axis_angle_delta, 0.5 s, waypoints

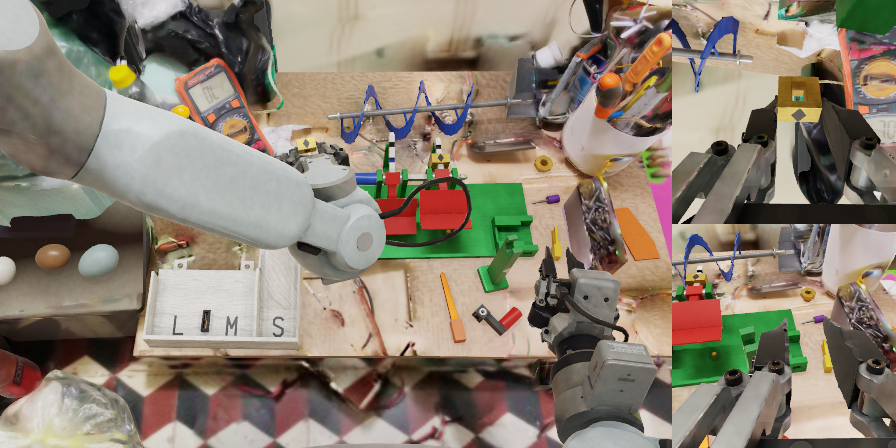R 390 -222 179, 91 -12 -41, -12 -99 3, 22. L 568 95 142, 76 14 -64, -21 98 -3, 27. Camera 103 46 844, 44 1 -90, 1 -100 -1

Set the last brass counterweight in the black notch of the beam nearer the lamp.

right position: -0.1 -3.9 -5.1; rotation: -0.21 0.62 -0.75 4.7
left position: 2.3 -6.2 -0.1; rotation: 0.14 -0.75 -0.64 6.2; gripper: 0.0
